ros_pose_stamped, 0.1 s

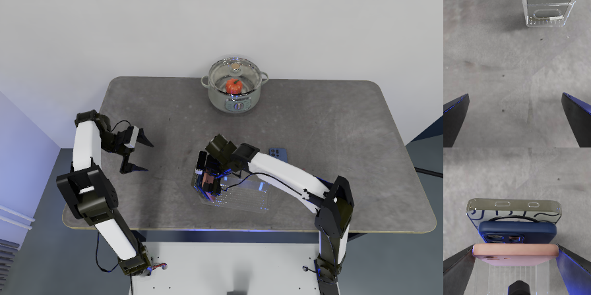R 262 95 140, 6 48 -87, 99 -14 -1, 74. L 334 305 153, 2 -65 -76, -99 9 -10, 87. Camera -89 50 925, 52 0 -86, 0 -100 1
right_pose: {position: {x: 0.2620, y: 0.0949, z: 0.1395}, orientation: {x: -0.731, y: -0.634, z: -0.187, w: 0.168}}
right_gripper: {position: 0.0741}
left_pose: {position: {x: 0.3336, y: 0.3053, z: 0.1529}, orientation: {x: 0.621, y: -0.703, z: 0.268, w: 0.222}}
left_gripper: {position: 0.0870}

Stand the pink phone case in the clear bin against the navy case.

right_pose: {position: {x: 0.2621, y: 0.0947, z: 0.1388}, orientation: {x: -0.734, y: -0.631, z: -0.187, w: 0.167}}
right_gripper: {position: 0.0882}
left_pose: {position: {x: 0.3337, y: 0.3054, z: 0.1529}, orientation: {x: 0.620, y: -0.703, z: 0.269, w: 0.221}}
left_gripper: {position: 0.0880}
